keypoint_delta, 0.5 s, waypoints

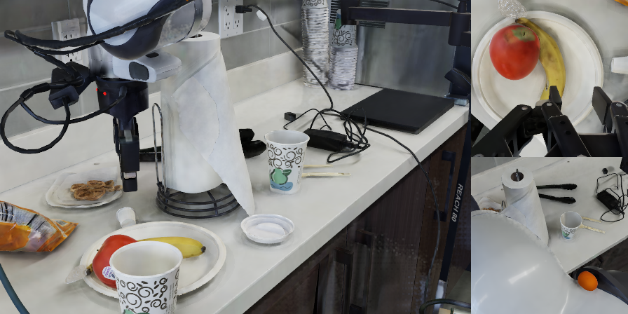R -166 362 833, -2 100 3, -25 -3 97, 42. Camera 499, 0 36 93, 100 0 0

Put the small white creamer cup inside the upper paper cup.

R493504502503500507505499498
